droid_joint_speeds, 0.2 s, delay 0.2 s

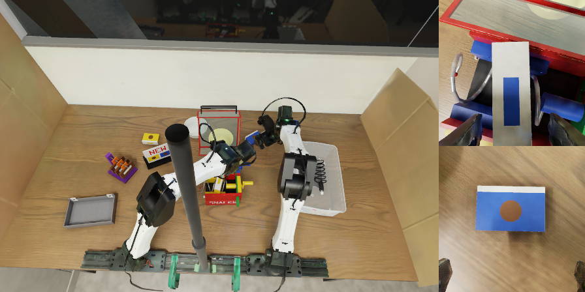R joints -4 130 108 -44 -19 -38, 536 -241 79, 39 30 -87, 60 -80 -1, 92. L joints -50 119 107 -66 -27 -67, 346 -40 142, 46 17 -87, 34 -94 0, 50. Camera -112 -36 1008, 54 0 -84, 3 -100 2

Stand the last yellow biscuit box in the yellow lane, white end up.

[0.00, 0.00, 0.00, 0.00, 0.00, 0.00, 0.00, -0.09, -0.05, 0.31, -0.38, -0.01, -0.10, 0.46]
